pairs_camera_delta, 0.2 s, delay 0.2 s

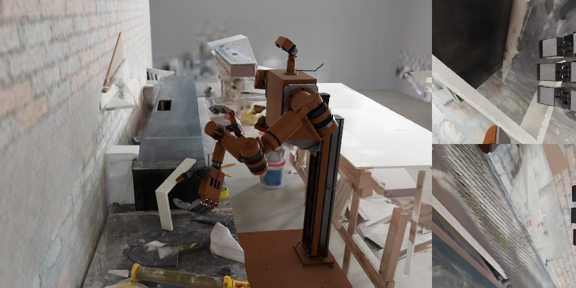R -7 -110 2389, -92 39 6, 8 34 -94, 114, tips -129 -30 147, -226 -162 111, -204 -195 108, -176 -221 95. L -156 189 1686, -86 -19 48, 7 87 48, 72, tips -133 53 134, -164 135 130, -141 164 128, -113 187 116. Camera 960, 0 -94 -34

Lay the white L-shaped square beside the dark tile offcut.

R: position x=+0 y=+0 z=+0 thumb thumb_x=+0 thumb_y=+1 thumb_z=+0 index index_x=+1 index_y=+0 index_z=+1 middle middle_x=+0 middle_y=+0 middle_z=+0 ring ring_x=+0 ring_y=+0 ring_z=+0 | L: position x=-49 y=-11 z=+22 rotation rx=+0.4 ry=+0.5 rz=+1.4 thumb thumb_x=-1 thumb_y=+1 thumb_z=-1 index index_x=+1 index_y=+0 index_z=+1 middle middle_x=+0 middle_y=+0 middle_z=+0
